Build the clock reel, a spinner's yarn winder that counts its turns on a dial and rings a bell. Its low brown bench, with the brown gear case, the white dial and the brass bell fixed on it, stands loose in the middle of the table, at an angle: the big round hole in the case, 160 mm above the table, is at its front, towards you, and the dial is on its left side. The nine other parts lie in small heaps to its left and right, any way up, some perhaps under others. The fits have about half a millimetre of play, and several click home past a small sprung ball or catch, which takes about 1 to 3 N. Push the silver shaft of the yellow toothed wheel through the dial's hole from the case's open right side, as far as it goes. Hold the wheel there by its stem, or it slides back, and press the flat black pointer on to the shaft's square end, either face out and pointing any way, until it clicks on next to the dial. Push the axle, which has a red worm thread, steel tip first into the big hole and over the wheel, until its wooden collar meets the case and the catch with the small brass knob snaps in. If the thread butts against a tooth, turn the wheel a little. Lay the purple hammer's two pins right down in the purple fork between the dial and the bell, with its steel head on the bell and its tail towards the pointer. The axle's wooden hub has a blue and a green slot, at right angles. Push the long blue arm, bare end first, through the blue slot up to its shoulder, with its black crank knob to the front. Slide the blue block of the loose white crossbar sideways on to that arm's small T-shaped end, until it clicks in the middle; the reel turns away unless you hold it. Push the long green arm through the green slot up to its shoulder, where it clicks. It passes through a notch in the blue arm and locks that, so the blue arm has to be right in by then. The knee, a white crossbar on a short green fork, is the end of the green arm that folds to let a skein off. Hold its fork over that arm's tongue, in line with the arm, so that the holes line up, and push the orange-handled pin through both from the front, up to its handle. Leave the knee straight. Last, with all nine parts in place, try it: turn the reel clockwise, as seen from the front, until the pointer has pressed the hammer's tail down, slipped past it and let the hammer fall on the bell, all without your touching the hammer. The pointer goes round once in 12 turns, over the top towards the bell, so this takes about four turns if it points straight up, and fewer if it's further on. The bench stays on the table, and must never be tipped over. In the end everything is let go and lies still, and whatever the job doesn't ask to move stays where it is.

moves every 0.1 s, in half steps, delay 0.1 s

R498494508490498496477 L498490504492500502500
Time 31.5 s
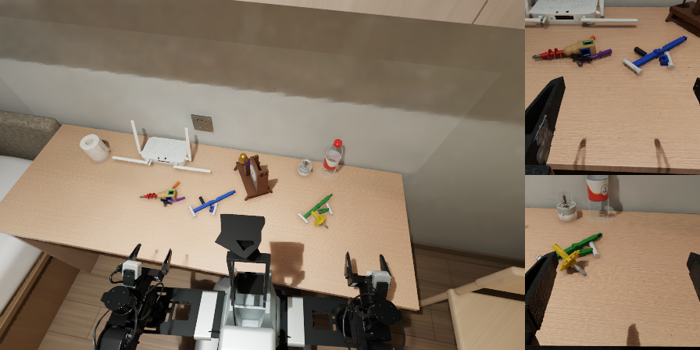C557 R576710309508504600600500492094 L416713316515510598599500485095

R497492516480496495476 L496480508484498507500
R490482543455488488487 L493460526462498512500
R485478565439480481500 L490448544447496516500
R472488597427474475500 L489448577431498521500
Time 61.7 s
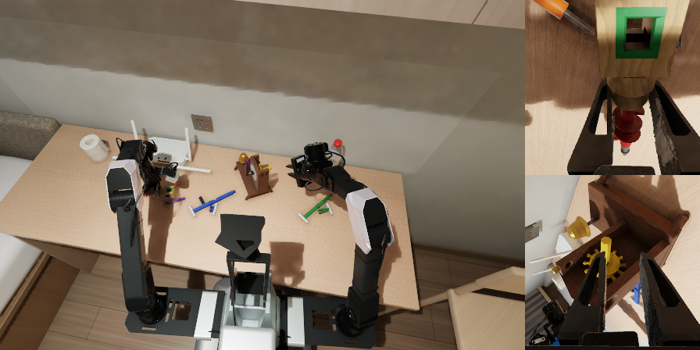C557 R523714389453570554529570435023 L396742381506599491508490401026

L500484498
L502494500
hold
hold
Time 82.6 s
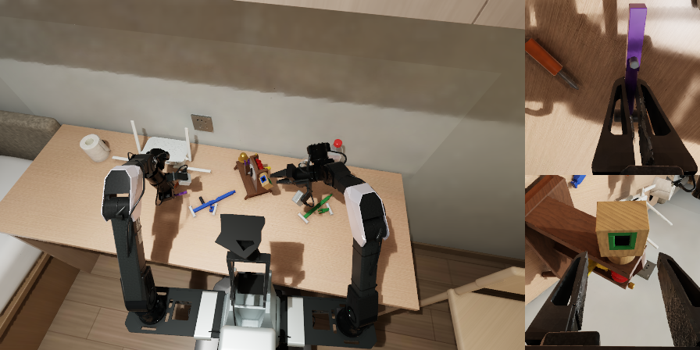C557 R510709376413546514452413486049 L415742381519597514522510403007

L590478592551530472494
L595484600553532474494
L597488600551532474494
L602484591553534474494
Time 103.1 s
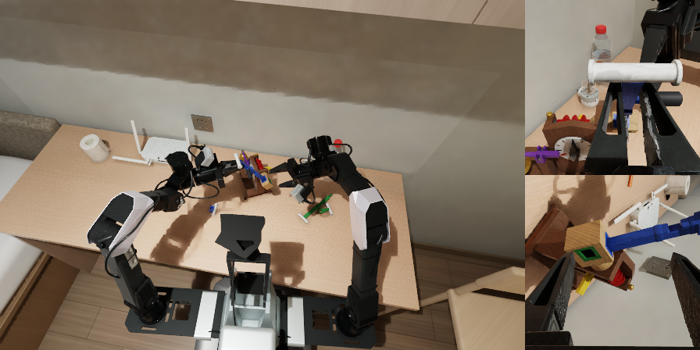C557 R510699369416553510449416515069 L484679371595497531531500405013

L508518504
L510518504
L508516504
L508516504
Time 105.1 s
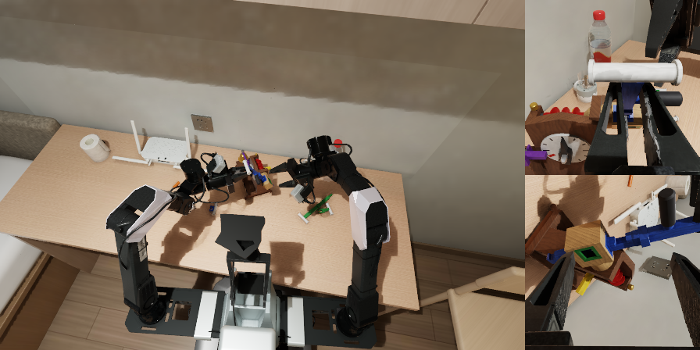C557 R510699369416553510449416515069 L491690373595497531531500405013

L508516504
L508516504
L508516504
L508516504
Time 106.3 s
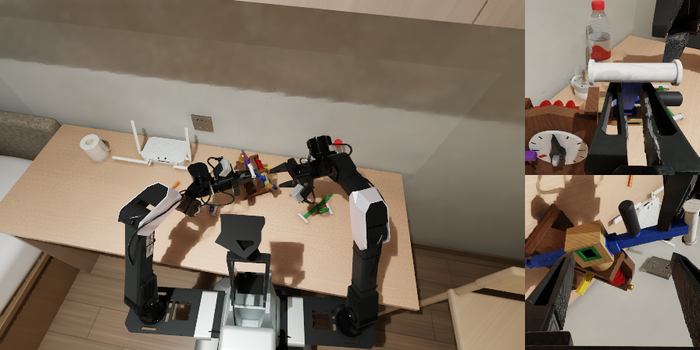C557 R510699369416553510449416515069 L494697374595497531531500405013

L504510502
L504510502
L504510502
L504510502
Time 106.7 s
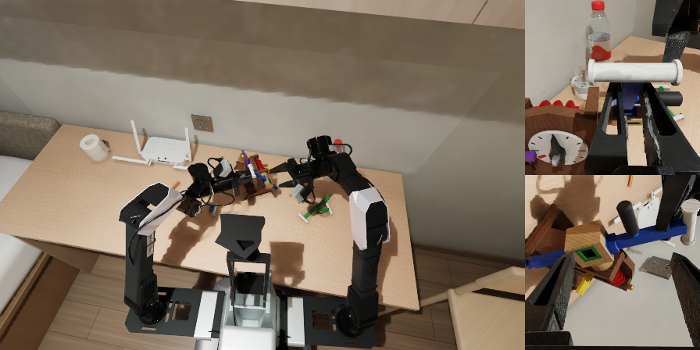C557 R510699369416553510449416515069 L494697374595497531531500405013

L504510502
L504510502
L504510502
L504510502
R500500500500500500495 L502504500500500500540
R500500500500500500495 L500498500500500500540
L498498500500500500540
L498496500500500500540
R496500494494508496500 L492496498500500500538
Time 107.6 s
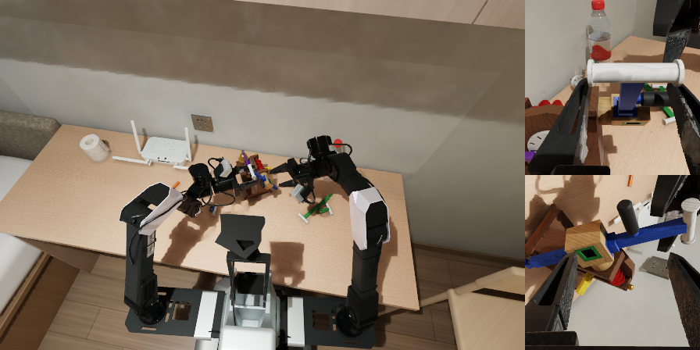C557 R510699369416553510449416515065 L495697374595497531531500405070

R491498488488514493500 L484496497500500500523
R481490473479530489500 L472500493496500500508
R476480461471546485500 L460502492490500500500
R476468449472556491500 L462516500468496499500
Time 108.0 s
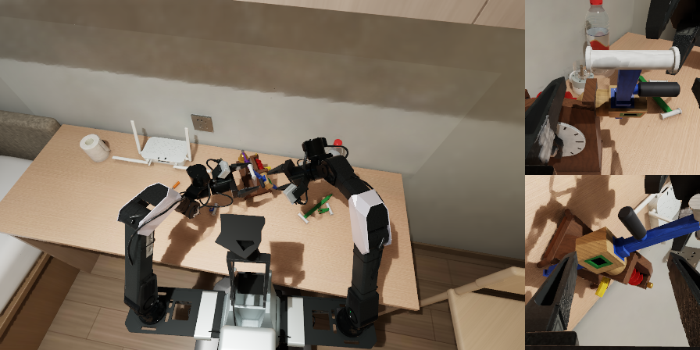C557 R507699366424562518449426543065 L491699373595499531531497405093

R478462449472566499500 L468530505448492500500
R480474463474572509500 L478550509428488503500
R479486477479574517500 L483562513414484504500
R480508497483578527500 L484562509410480504500
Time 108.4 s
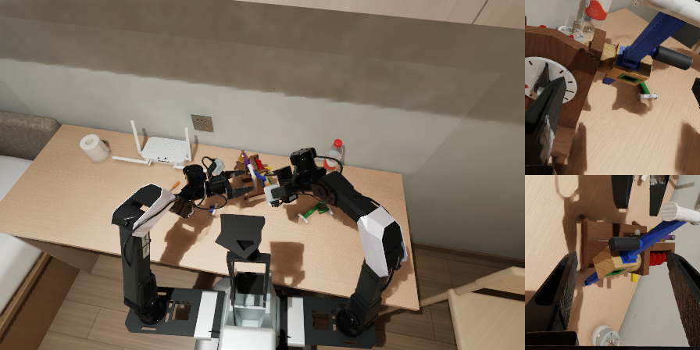C557 R504694360437565543487437577065 L487710374593517534538452421093

R476522507485578533500 L482562505410478504500
R482526505486576543500 L478558495412474506500
R484522499490572548500 L472558491414470508500
R496516490492568554500 L467554479414466510500
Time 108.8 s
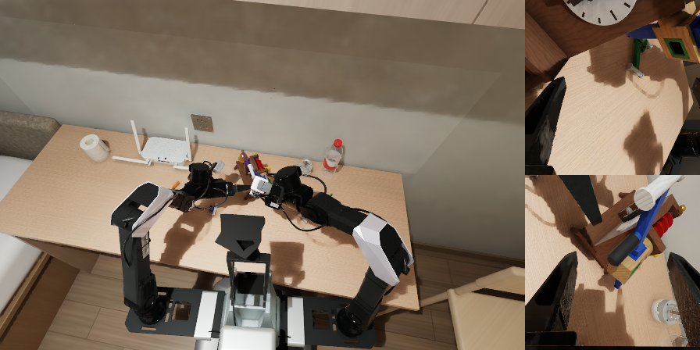C557 R500699363453555569551452572065 L483723372585543531551418474093

R501510482495566562500 L465552476416462512500
R511506475497558560500 L459544478421458516500
R513504471499548558500 L455542482423456520500
R513500477500534542500 L448538494429448525500
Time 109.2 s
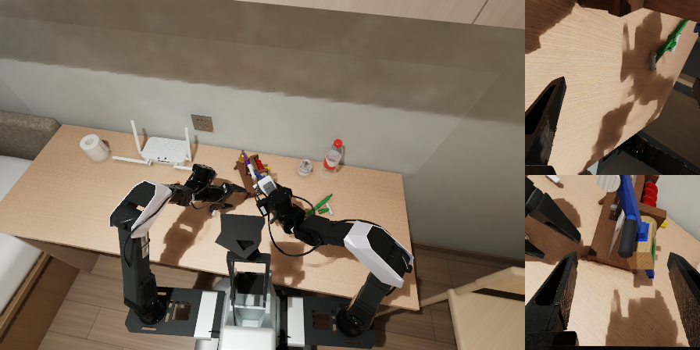C557 R501700359467539586591488540065 L476733367570568521557428539093

R511500483501520526500 L440536505433442531500
R508496492501508514500 L432532507438440537500
R504496496 L426528509442438541500
R502494500 L426518503450440540500
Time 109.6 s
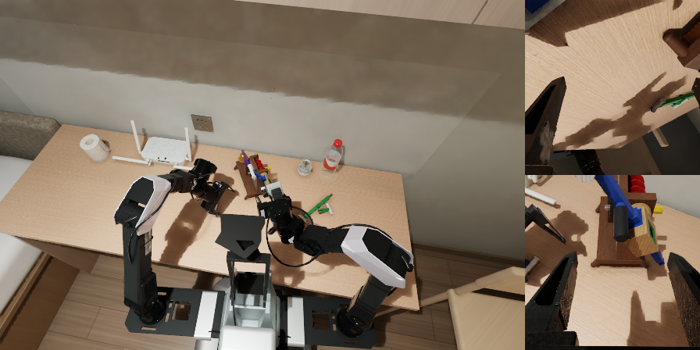C557 R502701357470536588595498532065 L463739368542590510542471586093

R502494500 L428512497458444540500
R502494500 L446504494471462529500
R502494500 L464500496481476519500
R502496500 L482500497490486508500
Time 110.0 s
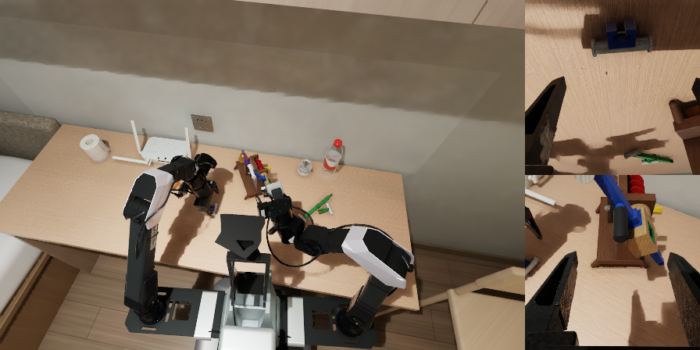C557 R502701357470536589595498532065 L452741367520598499518498598093

L492500500496496502500
L496500500
hold
hold
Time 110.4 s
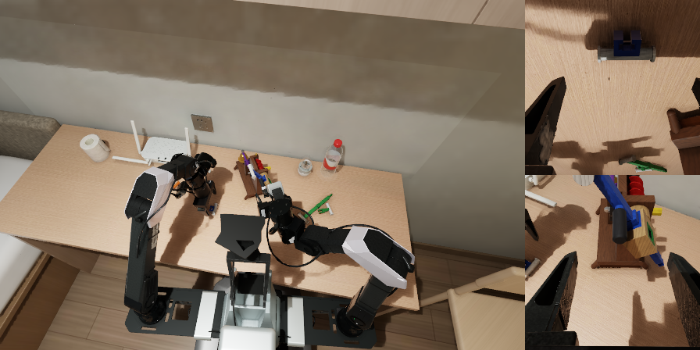C557 R502700357470535589595499532065 L451741367519598498516499599093

hold
hold
hold
hold
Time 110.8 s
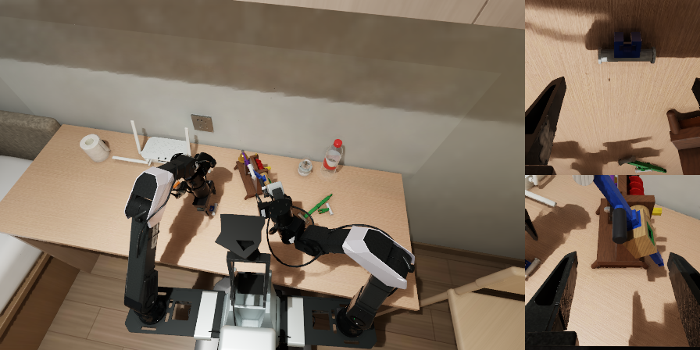C557 R503700357470535589595499532065 L451741367519598498516499599093

hold
R495506520500502500465 L506514498500500500480
R490514541502502498465 L512528495500500500480
R488520545502502496479 L514536495500500502489
R488522541 L512538495
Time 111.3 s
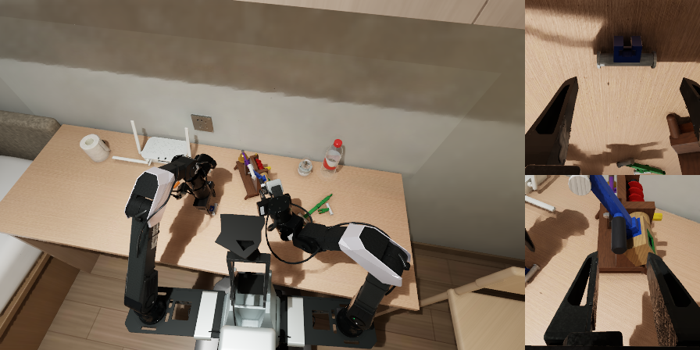C557 R502701361471535589595499532032 L451743367519598498515499599075

R489514531 L510536496
R491510526 L508532496
R491506516 L506526496
R490504510 L506520498
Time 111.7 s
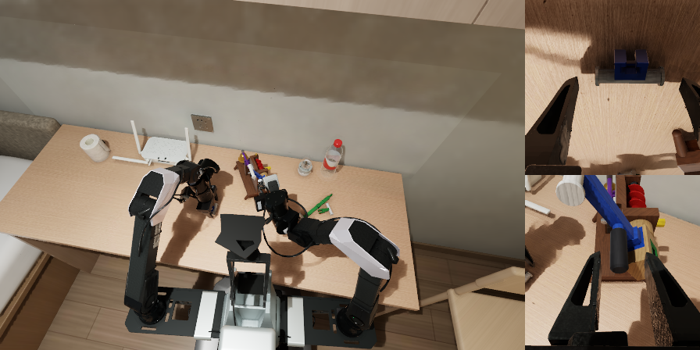C557 R500704367472535589595498531031 L453750367519598498515499599074

R494504504 L502514500
R496504502 L500512502500498500500
R498504502 L498508500
R498504502 L500504500
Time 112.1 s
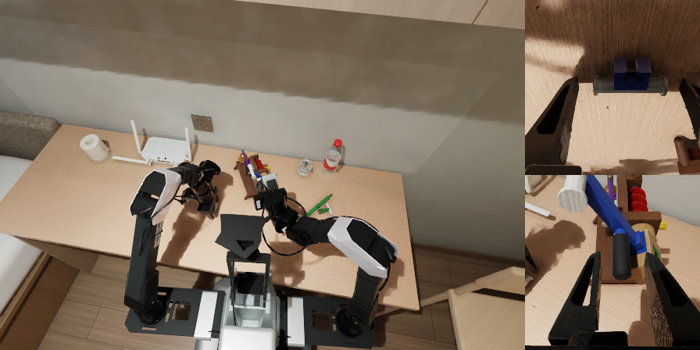C557 R499703367471535589595498531031 L453751367519598498515499599074

R498504502
hold
hold
hold
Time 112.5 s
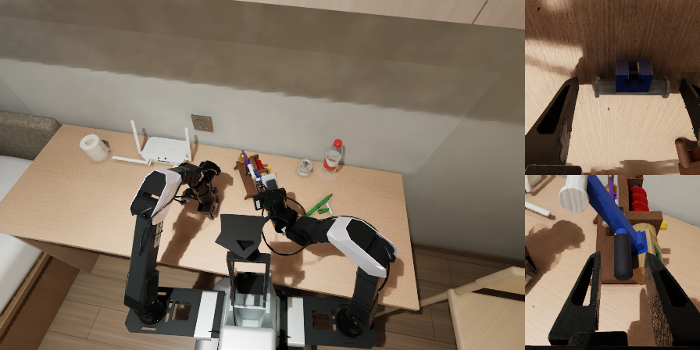C557 R499704367472535589595498531031 L453752367519598497515500599074

hold
R500500500500500500470 L500502500500500500460
R500502500500500500470 L500500500500500500460
R500500500500500500484 L500500500500500500460
R500502500500500500489 L500500500500500500460
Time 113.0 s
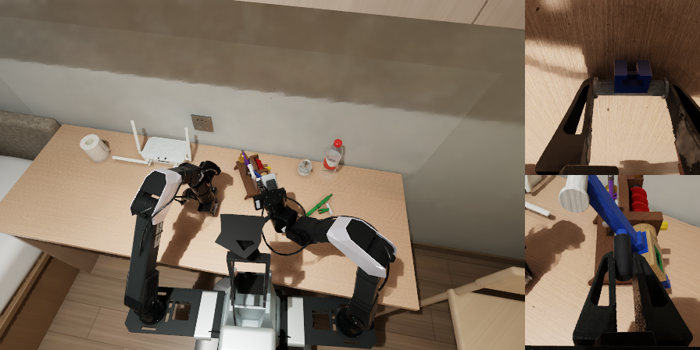C557 R499704367471535589595498531012 L453752367519598498515500599049

R500500500500500500489 L500500500500500500460
R500502500500500500489 L500500500500500500460
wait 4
R506498502 L500490500
R512496503 L500480500
